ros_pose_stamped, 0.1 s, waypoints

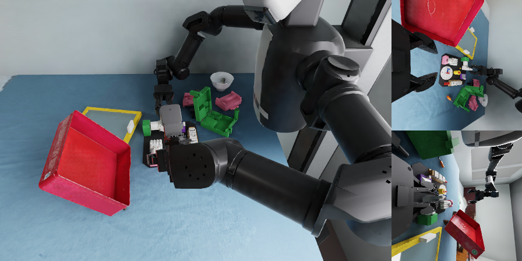R 436 -82 74, -10 98 -18, 99 10 2, 18. L 401 205 153, 23 -68 -69, -97 -24 -8, 62. Camera 315 703 724, -1 -73 -68, -100 1 0
right_pose: {position: {x: 0.4360, y: -0.0816, z: 0.0738}, orientation: {x: -0.509, y: -0.575, z: -0.436, w: 0.470}}
right_gripper: {position: 0.0180}
left_pose: {position: {x: 0.4006, y: 0.2053, z: 0.1533}, orientation: {x: 0.717, y: -0.577, z: 0.328, w: 0.212}}
left_gripper: {position: 0.0620}

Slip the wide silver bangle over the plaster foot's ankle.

right_pose: {position: {x: 0.4414, y: -0.0810, z: 0.0746}, orientation: {x: -0.508, y: -0.576, z: -0.437, w: 0.469}}
right_gripper: {position: 0.0000}
left_pose: {position: {x: 0.4009, y: 0.2055, z: 0.1534}, orientation: {x: 0.717, y: -0.577, z: 0.329, w: 0.212}}
left_gripper: {position: 0.0623}
